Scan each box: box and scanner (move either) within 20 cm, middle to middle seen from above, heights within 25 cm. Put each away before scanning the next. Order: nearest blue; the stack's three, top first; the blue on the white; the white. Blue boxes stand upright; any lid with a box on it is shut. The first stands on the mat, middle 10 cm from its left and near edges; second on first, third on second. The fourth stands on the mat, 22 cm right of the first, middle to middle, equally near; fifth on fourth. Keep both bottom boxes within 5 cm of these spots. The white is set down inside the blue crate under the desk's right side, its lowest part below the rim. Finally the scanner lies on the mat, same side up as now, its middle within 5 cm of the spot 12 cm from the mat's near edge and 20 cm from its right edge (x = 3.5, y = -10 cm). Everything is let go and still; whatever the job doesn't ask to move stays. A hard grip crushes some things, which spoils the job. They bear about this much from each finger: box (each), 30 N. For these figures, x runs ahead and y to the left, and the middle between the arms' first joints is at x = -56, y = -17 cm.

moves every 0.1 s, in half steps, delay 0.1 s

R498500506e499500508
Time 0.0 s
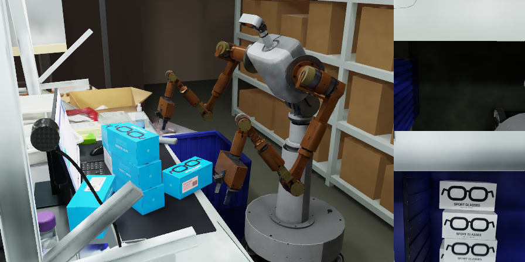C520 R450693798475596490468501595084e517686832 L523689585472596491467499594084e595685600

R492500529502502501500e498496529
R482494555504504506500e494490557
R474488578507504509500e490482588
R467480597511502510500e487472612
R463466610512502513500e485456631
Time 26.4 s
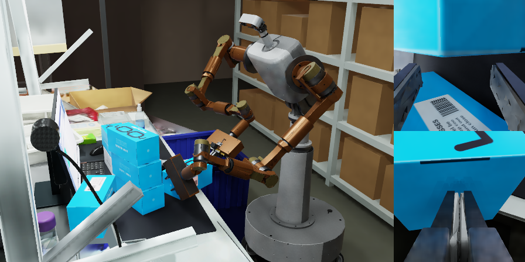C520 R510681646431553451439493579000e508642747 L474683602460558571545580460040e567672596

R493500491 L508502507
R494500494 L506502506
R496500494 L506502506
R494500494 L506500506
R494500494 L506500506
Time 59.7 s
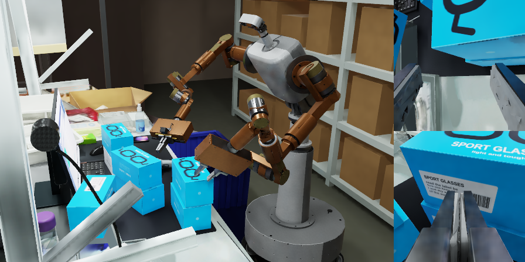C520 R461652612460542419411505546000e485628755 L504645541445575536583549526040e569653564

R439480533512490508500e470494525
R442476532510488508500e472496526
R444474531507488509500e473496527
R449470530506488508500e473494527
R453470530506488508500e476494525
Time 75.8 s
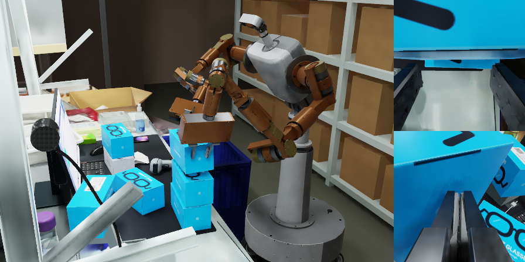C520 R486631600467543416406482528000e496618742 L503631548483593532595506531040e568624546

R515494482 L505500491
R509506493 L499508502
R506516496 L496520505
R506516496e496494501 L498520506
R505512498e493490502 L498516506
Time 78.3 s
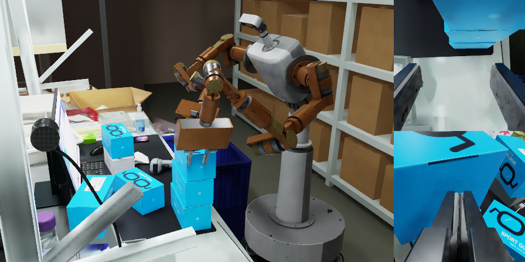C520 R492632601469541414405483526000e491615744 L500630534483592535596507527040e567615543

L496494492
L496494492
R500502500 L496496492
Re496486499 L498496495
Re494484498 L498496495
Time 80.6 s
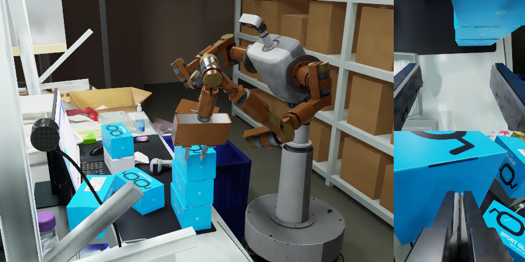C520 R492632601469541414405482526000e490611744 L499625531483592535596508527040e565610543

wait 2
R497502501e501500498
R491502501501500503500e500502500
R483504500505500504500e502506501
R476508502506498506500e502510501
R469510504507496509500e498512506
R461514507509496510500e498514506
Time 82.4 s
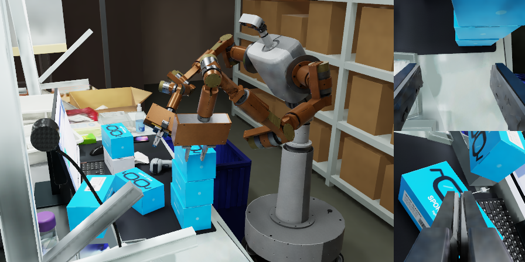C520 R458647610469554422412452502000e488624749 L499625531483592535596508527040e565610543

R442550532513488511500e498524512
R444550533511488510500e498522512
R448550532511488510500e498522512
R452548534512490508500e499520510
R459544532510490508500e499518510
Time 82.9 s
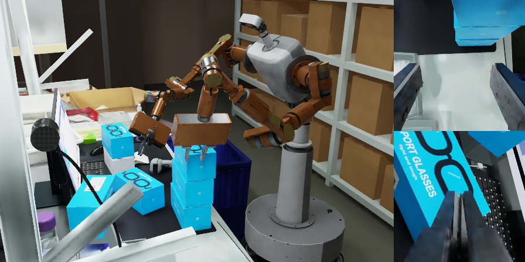C520 R443659618471560425419443486000e488630752 L499625531483592535596508527040e565610543

R464542530508490507500e499518510
R467540526506490506500e499516510
R473532522504492506500e499512508
R478526520505494504500e500510506
R486520514503496503500e501506503
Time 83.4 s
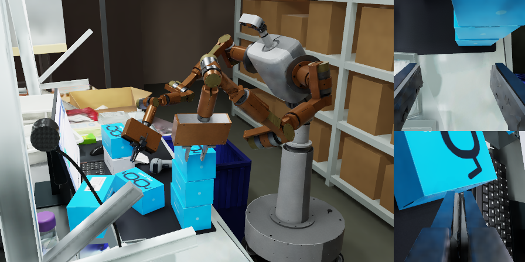C520 R434669625474563427424440475000e487634755 L499625531483592535596508527040e565610543

R493510508e499504502
R497504503e500500500
hold
hold
hold
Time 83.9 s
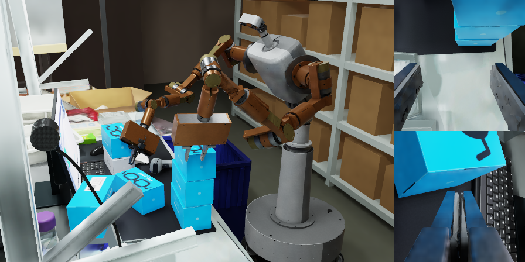C520 R433672627474564427425440474000e487635756 L499625531483592535596508527040e565610543

hold
Le500500500
L496500501500496500500e501500498
L489502500498490499500e500500500
L485502501497486497500e500498500
L482502504497484497500e500496500
L477504505497480497500e500496500
L475506506498476495500e500496500
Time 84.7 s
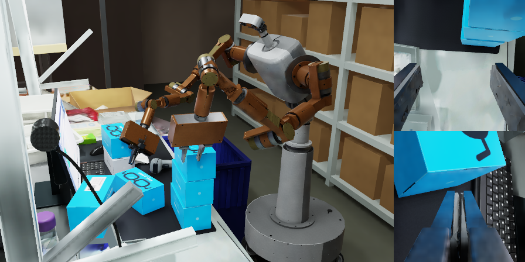C520 R433672627474564427425440474000e487635756 L495626531481593530592506539040e565610543

L470508506498472495500e500494500
L467510509498470495500e500494500
L464510511498468495500e500494500
L464512512498466495500e500494500
L461516514497464497500e500496500
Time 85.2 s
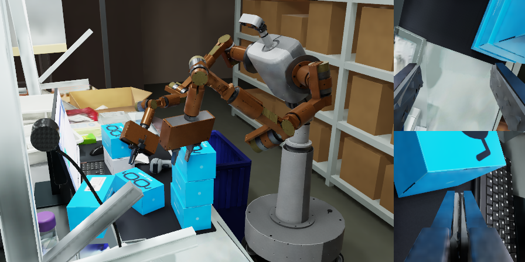C520 R433672627474564427425440474000e487635756 L487629534479595523577502563040e565608544

L460518516497462497500e500496500
L460520517499462496500e497494501
L461524520501462496500e497494501
L460528522501460498500e500496500
L462532523503460499500e500496500
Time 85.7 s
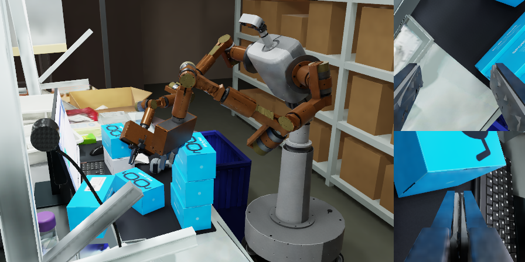C520 R433672627474564427425440474000e487635756 L476634538475596514549500587040e564607544

L463534525505460498500e499496502
L465538526505460498500e497494501
L469540527504460499500e499496502
L471542528505460498500e499496502
L473546527507460498500e497496503
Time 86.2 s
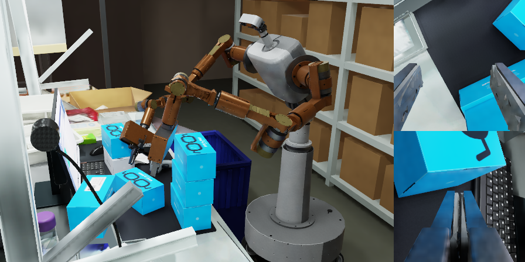C520 R433672627474564427425440474000e487635756 L466643545473596508512495599040e564605544

L478548526507462498500e499498502
L481548529507464498500e497498501
L484550526507464498500e497498501
L487548525509466499500e497498501
L491548524510468497500e497498501
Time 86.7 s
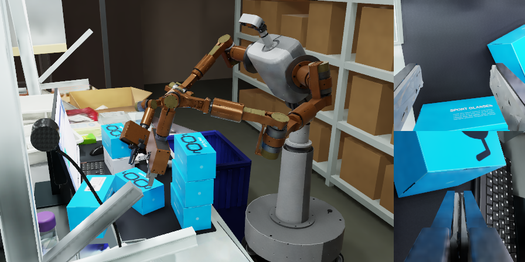C520 R433672627474564427425440474000e487635756 L460656552472596505476488596040e563604545

L492546523510470497500e497498503
L494542521507472498500e497498501
L498540518507474498500e500500500
L498538516507476498500e499500502
L500534513505480498500e497500501
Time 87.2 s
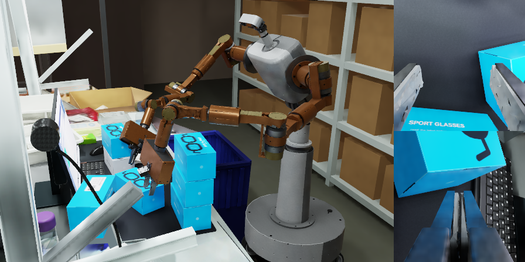C520 R433672627474564427425440474000e487635756 L458667558472596505451481585040e562604545

L500528511505484498500e499500502
L501522509504486499500e500500500
L502516507503490499500e500500500
L501508503e500500500
Le500500500
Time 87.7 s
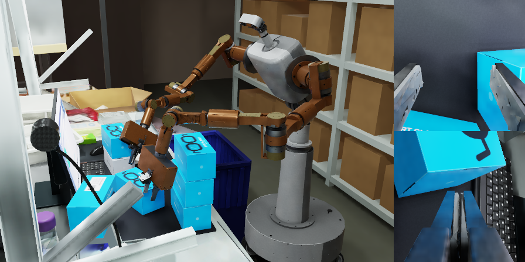C520 R433672627474564427425440474000e487635756 L459673560473596505440479577040e562604545

hold
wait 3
R501508498 L502510507
R500516494 L503520514
R501518492 L505526515
R500518494 L505524515
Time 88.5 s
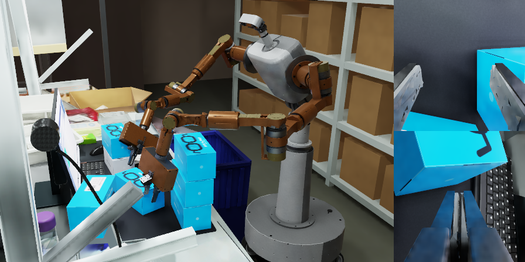C520 R432675626474564427425439474000e488634755 L459677562473596505440479577040e562605545

R500518494 L505524515
R500518494 L505524515
R501518492 L505526515
R500510494 L503516510
R499510491 L498506506
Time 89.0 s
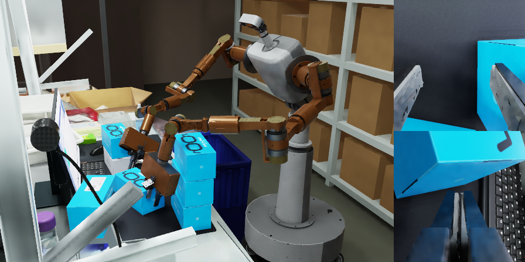C520 R432679625474564427425439474000e489633753 L460682566473596505440479577040e563607546

R496512488 L494500506
R497512484e500460477 L492500510
R498504489e497468484 L496500505
R500498494 L496500505
R507500492 L493500508
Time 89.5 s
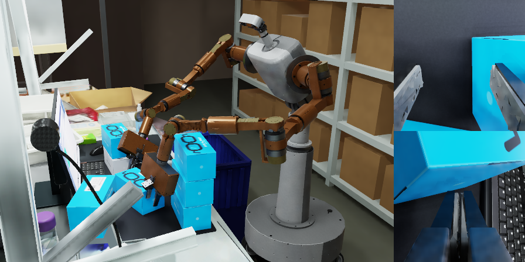C520 R431681622474564427425440474000e489627749 L460683568474596506440479577040e561608547

R507500492 L493500508
R506500494 L494500506
R506500494 L495500509
R505500493 L495500509
R504494495 L495494509
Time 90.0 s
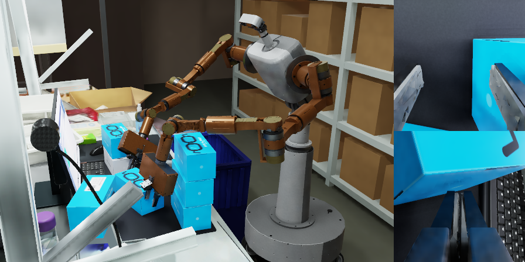C520 R431681621473564428425439474000e490626748 L459683567474597504439481577039e560608547

R503490497 L495490507
R503486497 L496486505
R503482499 L499482504
R501474498 L498474506
R501470498e490490503 L498470506
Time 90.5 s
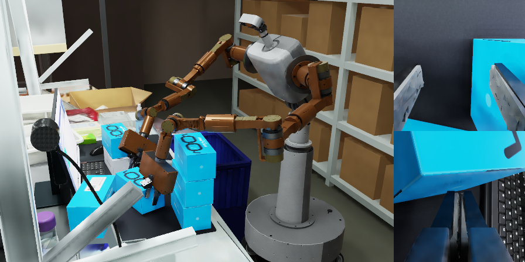C520 R432680621474565428425440473000e490626748 L459681567475597503439482577039e560607548

R501480498 L496480505
R501490498 L496492505
L498500506
L498500506
L498498506
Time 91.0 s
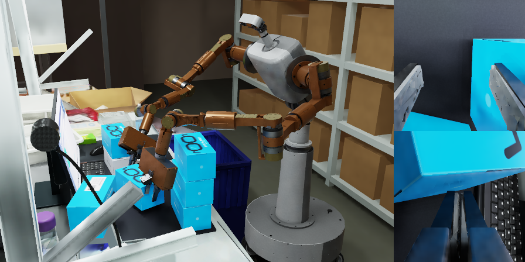C520 R432677621474565428425440473000e488625750 L459678567475597503439482577039e560605547

L499498504
L497498503
L496500505
L498500506
L498498506
L499498504
L499500504
L498500506
L496498505
R508494507 L490496509502508501500
R514492515500504500500 L482492515501516503500
R516494521499506502500 L479490516501518503500
R510494512 L487494512502510501500
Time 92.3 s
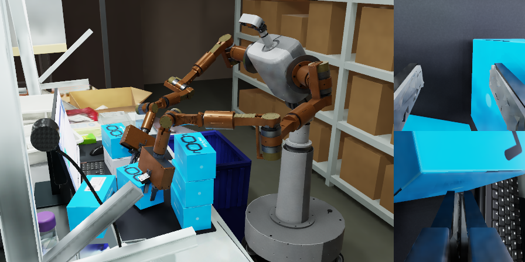C520 R433675624472565429425440474000e487629753 L457677568475597505445482581039e558605548

R513494511499502502500 L491492514502508501500
R518488515500504500500 L492490516502512501500
R519488518500504500500 L491488518502512501500
R520488516497504501500 L491488518502512501500
R520488516497504501500 L491486518502514501500
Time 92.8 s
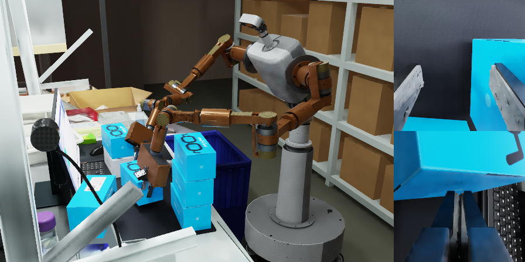C520 R437673628469565430425439477000e486636758 L455675570475597507453481586039e556605550

R519488518499504502500 L493486519504514501500
R512492508 L495492513502508501500
R514492507498502499500 L495494513502506501500
R519488511498504499500e493508514 L495490519502510501500
R522488514497504501500e494510517 L495488519502512501500
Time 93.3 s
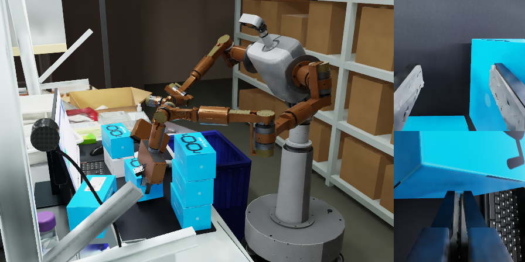C520 R441671632466564431424438479000e486641762 L454673573476597510461481590039e554604551

R521486514499504502500 L495488519502514501500
R521486514500504500500 L495488519502514501500
R522486514498504499500 L497488520502512501500
R517490511 L498490518502508501500
R518490509499502502500 L498490518502508501500
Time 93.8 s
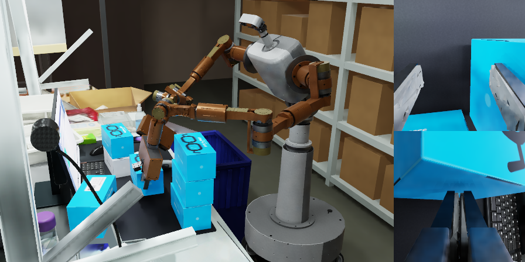C520 R447669636463564432424437482000e485644766 L453670576477596513472480594039e552603553

R520488509499504502500 L497490520502512501500
R524488511497504501500 L497490520503514499500
R526488511497504501500 L496490522503514499500
R523486513 L496488522502512501500
R523486513499504502500 L496488522502512501500
